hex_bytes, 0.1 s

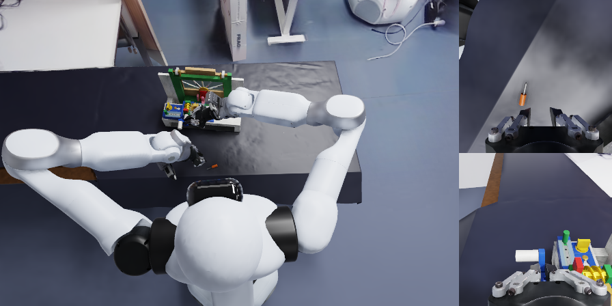R -203 1023 505, -79 61 6, 7 -1 100, 8. L -124 1085 366, 29 94 19, -55 0 83, 30. Camera 1167, -1 94 34, 100 1 0

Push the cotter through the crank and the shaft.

800800800800800800FFF7F47CD82E80A87884FACB
